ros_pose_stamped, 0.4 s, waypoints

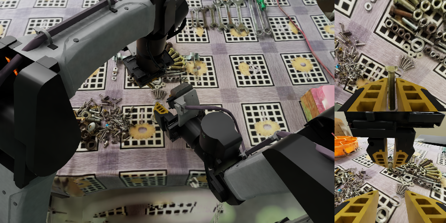R 328 -34 90, 82 55 -18, 56 -83 0, 34. L 397 15 93, 13 12 -98, 55 -83 -3, 9. Camera 59 -16 546, 47 -4 -88, -3 -100 3
right_pose: {position: {x: 0.3282, y: -0.0335, z: 0.0895}, orientation: {x: -0.735, y: -0.224, z: -0.612, w: 0.184}}
right_gripper: {position: 0.0342}
left_pose: {position: {x: 0.3966, y: 0.0153, z: 0.0930}, orientation: {x: -0.955, y: -0.285, z: -0.079, w: 0.039}}
left_gripper: {position: 0.0094}

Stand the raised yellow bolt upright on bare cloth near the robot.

right_pose: {position: {x: 0.3703, y: -0.0028, z: 0.0912}, orientation: {x: -0.730, y: -0.218, z: -0.621, w: 0.186}}
right_gripper: {position: 0.0340}
left_pose: {position: {x: 0.3977, y: 0.0149, z: 0.0960}, orientation: {x: -0.954, y: -0.285, z: -0.083, w: 0.035}}
left_gripper: {position: 0.0018}
